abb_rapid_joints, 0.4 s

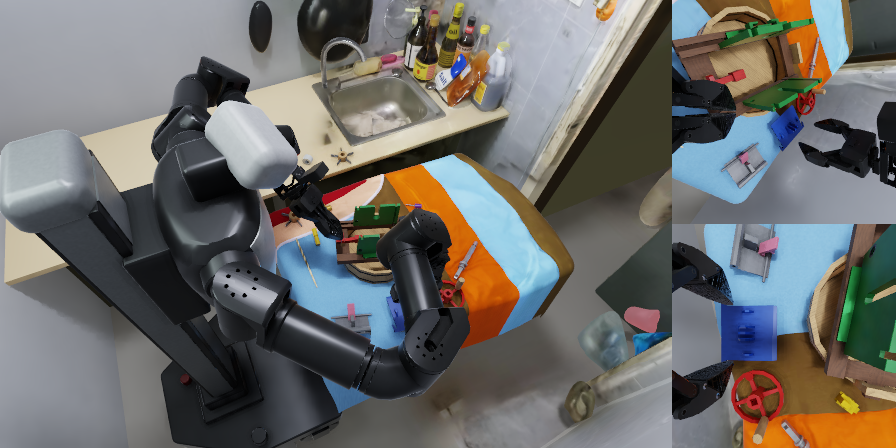R joints -86 -48 92 -121 -26 81 54, 406 -201 120, 0 0 -100, 99 -15 0, 73. L joints 137 106 111 -151 86 29 31, 292 29 168, 43 -64 -63, -74 -65 16, 0. Camera 32 -555 1146, 23 53 -82, 92 -40 0
T_ROB_R: MoveAbsJ [-86.3,-47.8,92.2,-121.3,-26.3,80.8,54.5], vmax, fine, tool0;
T_ROB_R: g_MoveTo 72.9;
T_ROB_L: MoveAbsJ [137.3,106.3,110.9,-150.7,86.2,29.0,31.3], vmax, fine, tool0;
T_ROB_L: g_MoveTo 0.0;

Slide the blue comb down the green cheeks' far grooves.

T_ROB_R: MoveAbsJ [-85.1,-47.5,92.1,-120.7,-26.1,80.5,53.6], vmax, fine, tool0;
T_ROB_R: g_MoveTo 47.5;
